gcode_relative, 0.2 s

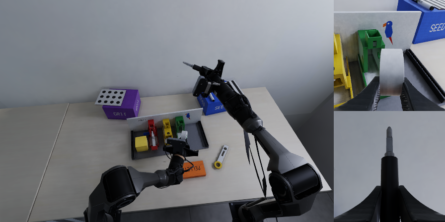R 482 -153 416, 96 28 -8, 17 -31 94, 20. L 318 -62 119, 88 -30 -36, -28 -95 11, 24. Camera -77 17 874, 62 -1 -79, -6 -100 -3

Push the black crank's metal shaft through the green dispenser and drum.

T1 G91 G1 X0.3 Y-24.6 Z-12.7 A-6.2 B-3.3 C3.7 S0.0
T2 G91 G1 X13.3 Y1.3 Z-29.7 A2.8 B-0.8 C3.5 S0.0
